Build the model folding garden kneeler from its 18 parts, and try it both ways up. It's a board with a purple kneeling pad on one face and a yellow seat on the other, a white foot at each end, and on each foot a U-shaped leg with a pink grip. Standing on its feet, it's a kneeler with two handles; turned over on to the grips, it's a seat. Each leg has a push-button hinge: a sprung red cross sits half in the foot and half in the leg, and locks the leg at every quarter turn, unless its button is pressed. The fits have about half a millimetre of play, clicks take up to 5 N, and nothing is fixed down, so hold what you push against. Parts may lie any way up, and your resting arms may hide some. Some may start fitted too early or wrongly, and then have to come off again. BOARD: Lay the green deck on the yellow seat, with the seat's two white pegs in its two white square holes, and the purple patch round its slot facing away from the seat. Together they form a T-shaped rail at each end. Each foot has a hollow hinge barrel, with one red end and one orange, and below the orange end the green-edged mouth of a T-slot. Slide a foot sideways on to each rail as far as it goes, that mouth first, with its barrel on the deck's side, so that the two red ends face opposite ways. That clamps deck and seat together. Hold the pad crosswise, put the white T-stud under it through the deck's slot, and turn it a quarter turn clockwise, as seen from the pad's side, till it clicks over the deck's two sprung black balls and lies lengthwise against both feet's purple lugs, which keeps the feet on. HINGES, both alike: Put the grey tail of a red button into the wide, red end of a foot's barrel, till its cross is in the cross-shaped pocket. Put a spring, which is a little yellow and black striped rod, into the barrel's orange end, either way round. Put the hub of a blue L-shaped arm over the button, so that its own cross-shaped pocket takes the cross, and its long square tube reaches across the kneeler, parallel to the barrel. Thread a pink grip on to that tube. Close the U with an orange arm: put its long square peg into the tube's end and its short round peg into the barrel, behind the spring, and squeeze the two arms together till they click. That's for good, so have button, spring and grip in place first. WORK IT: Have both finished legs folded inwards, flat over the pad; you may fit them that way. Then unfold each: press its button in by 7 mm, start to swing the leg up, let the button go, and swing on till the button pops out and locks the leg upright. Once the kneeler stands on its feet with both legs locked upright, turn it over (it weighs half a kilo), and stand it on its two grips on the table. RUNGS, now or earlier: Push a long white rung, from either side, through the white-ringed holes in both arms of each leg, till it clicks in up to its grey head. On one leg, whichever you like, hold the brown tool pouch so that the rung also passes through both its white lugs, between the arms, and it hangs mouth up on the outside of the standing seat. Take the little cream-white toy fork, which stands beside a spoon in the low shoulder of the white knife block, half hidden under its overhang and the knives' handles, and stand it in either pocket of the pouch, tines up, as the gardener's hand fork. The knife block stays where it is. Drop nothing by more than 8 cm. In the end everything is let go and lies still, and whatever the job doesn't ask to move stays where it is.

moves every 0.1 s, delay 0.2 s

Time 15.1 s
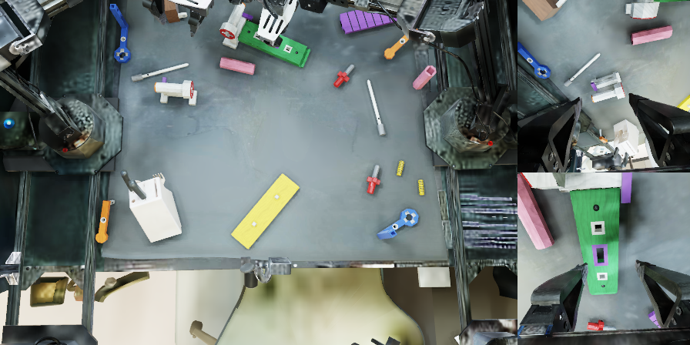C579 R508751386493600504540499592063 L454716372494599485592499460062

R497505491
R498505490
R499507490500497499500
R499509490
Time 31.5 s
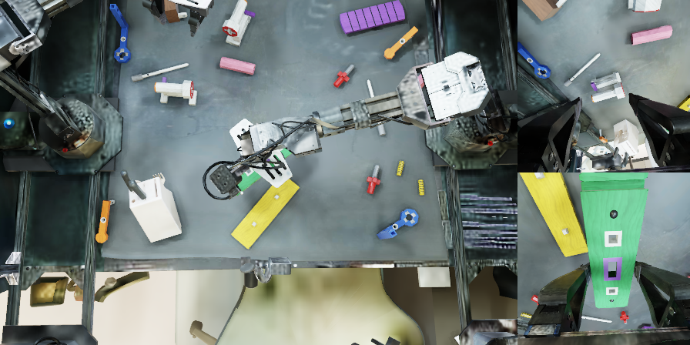C579 R501739302501600504436497577054 L454716372494599485592499460062

R478518476501489497490
R485515479501492497490
R488517484501495498490
R490519489501496498490
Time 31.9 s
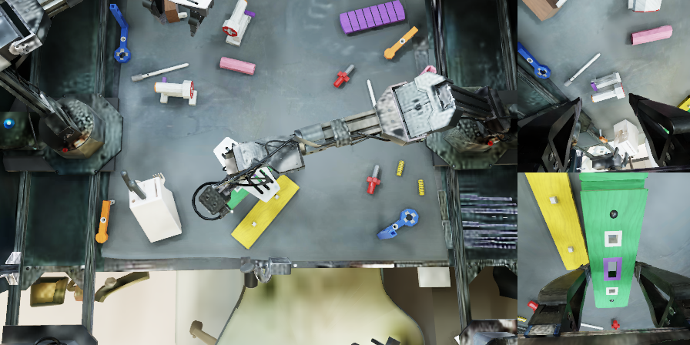C579 R494741295502600505428498570054 L454716372494599485592499460062

R491519491501497498490
R493517492500498498490
R495515492
R497514492
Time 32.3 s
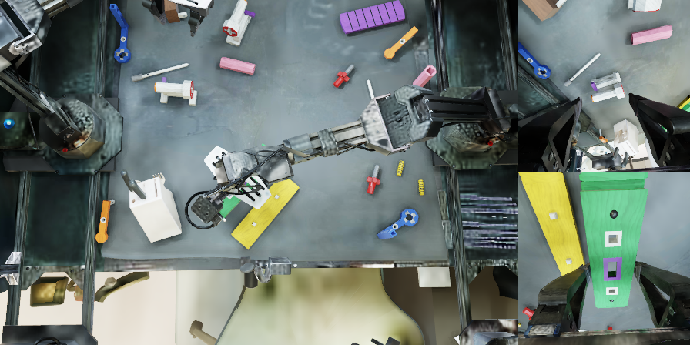C579 R489744292502600505426498568054 L454716372494599485592499460062

R499512493
R501512493
R503513492
R503514491
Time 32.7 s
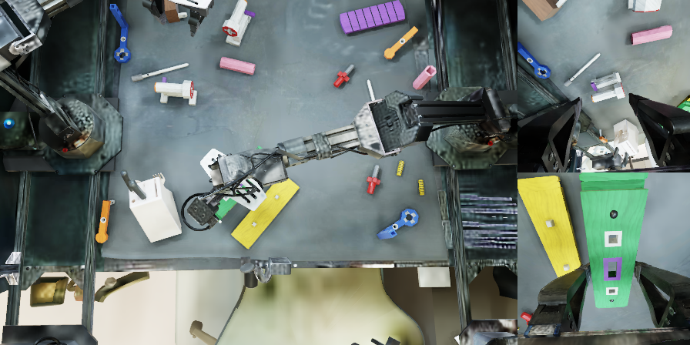C579 R487746291502600505426498567054 L454716372494599485592499460062

R504515491
R505514492501498497490
R505513493501498497490
R505512495501499497490
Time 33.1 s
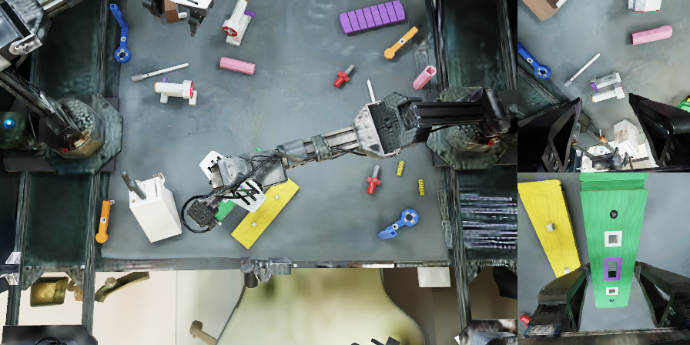C579 R487747290501600505426498567054 L454716372494599485592499460062

R504510495
R503510495
R503510495
R503507496
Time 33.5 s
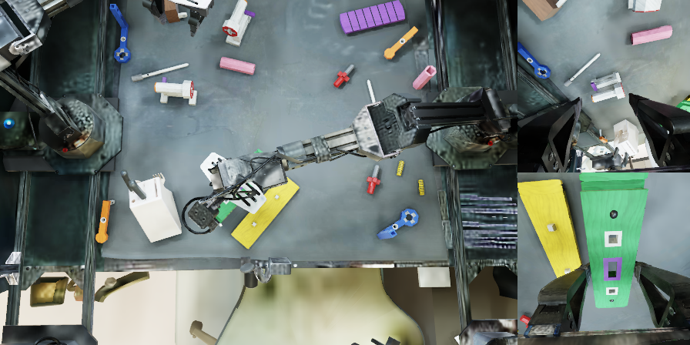C579 R487748290502600505425498567054 L454716372494599485592499460062

R502503498
hold
hold
hold
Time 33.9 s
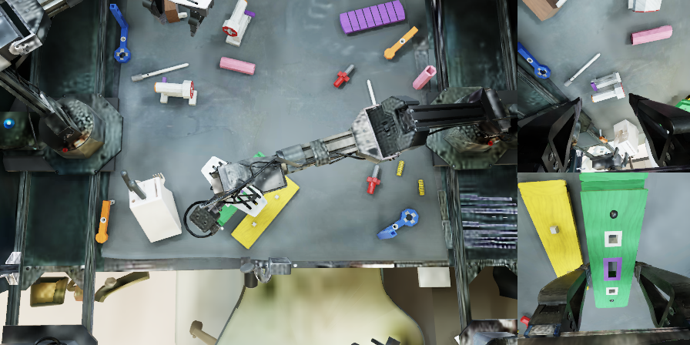C579 R488750289503600506425499566054 L454716372494599485592499460062

hold
hold
hold
hold
hold
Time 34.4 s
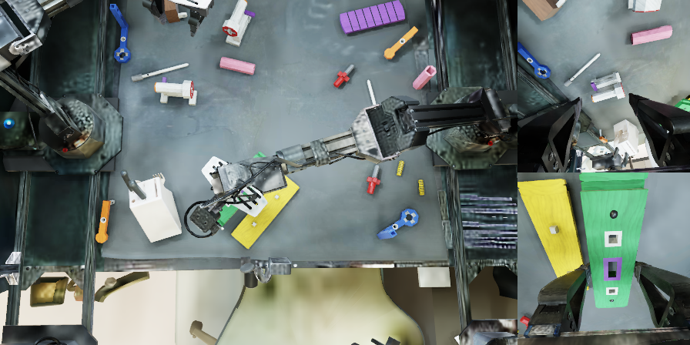C579 R488750289503600506425499566054 L454716372494599485592499460062

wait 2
R503500497
R506501495
R512499488500499501490
R516495482
R518492477499497503490
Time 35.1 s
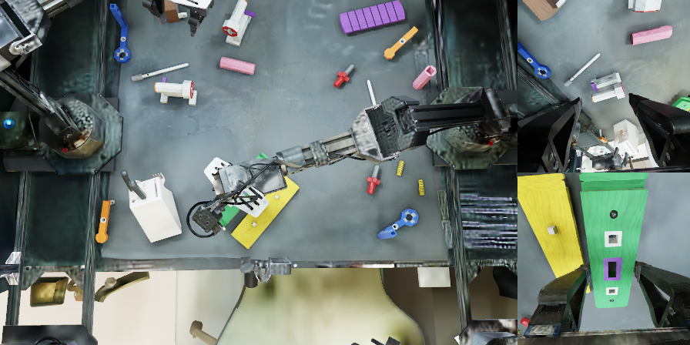C579 R490754289506600507425500567054 L454716372494599485592499460062

R519493477499497502490
R512492485499498502490
R511493487
R509492489
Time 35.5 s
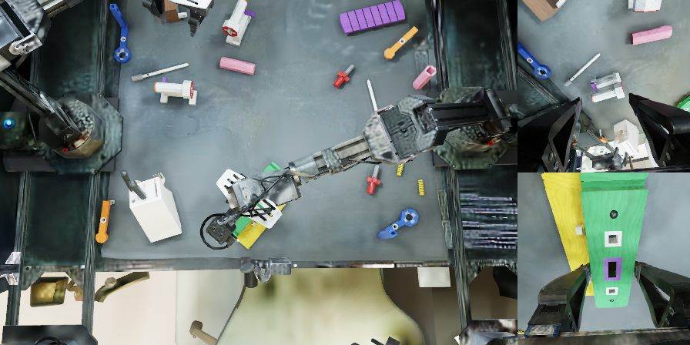C579 R497755283505600507424500565054 L454716372494599485592499460062

R509491488
R508492489
R506492490
R505492492499499502490
